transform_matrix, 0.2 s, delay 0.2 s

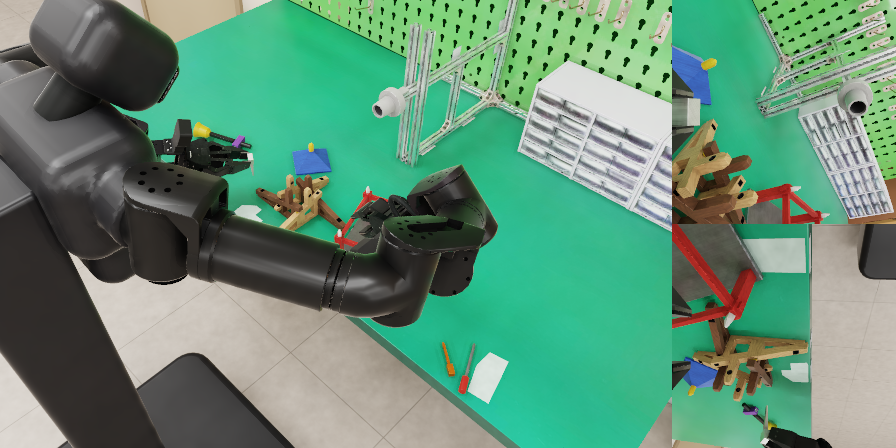R 434 -175 179, 6 76 -64, -7 65 76, 32. L 410 197 132, 87 -43 -23, -49 -81 -32, 19. Camera -202 -740 1057, 49 49 -72, 72 -70 1
right matrix: -0.996 -0.066 0.060 0.434 0.003 0.646 0.764 -0.175 -0.090 0.761 -0.643 0.179; gripper: 0.032
left matrix: 0.045 -0.487 0.873 0.410 -0.389 -0.813 -0.433 0.197 0.920 -0.320 -0.226 0.132; gripper: 0.019

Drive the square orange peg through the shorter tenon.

right matrix: -0.912 0.372 0.171 0.419 0.357 0.520 0.776 -0.252 0.200 0.769 -0.608 0.167
left matrix: 0.177 -0.163 0.971 0.406 -0.122 -0.982 -0.143 0.132 0.977 -0.093 -0.194 0.127; gripper: 0.000
